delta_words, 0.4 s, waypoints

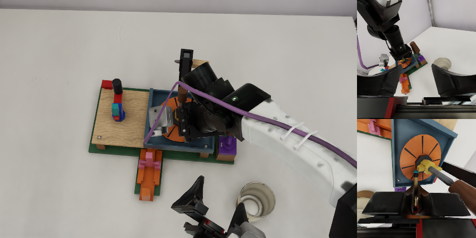R 93 756 367, -27 91 32, -12 -36 93, 9. L 107 661 173, 45 -2 89, 82 40 -41, 91. Camera 863, 4 90 44, 100 -4 0

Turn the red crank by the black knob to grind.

R right 2 down 2 near 2 tipaway 1 cw 3 tipright 8 close 9 L right 0 tipaway 0 close 1
